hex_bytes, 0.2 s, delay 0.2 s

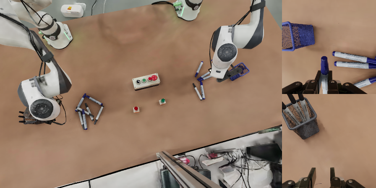R -493 821 125, -40 91 12, 29 1 96, 29. L 490 817 402, 40 89 23, -82 46 -36, 15. Camera 951, 0 96 27, 100 0 0

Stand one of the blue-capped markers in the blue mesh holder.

6F88D87D87FD74C854A9387B7077F880588164AFFD
